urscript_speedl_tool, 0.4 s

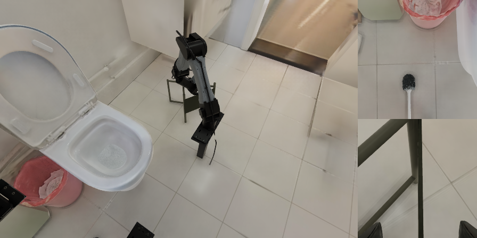R 130 902 817, 67 72 20, 45 -17 -88, 52. L -433 484 51, -39 89 23, 53 2 85, 98. Camera 1166, 0 84 55, 100 0 0

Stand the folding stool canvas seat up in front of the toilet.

speedl(in_tool([-0.002, 0.004, 0.053, -0.01, 0.02, 0.02]), a=5) # right
rq_move(120) # right
speedl(in_tool([0.000, 0.000, 0.000, 0.00, 0.00, 0.00]), a=5) # left
rq_move(0) # left
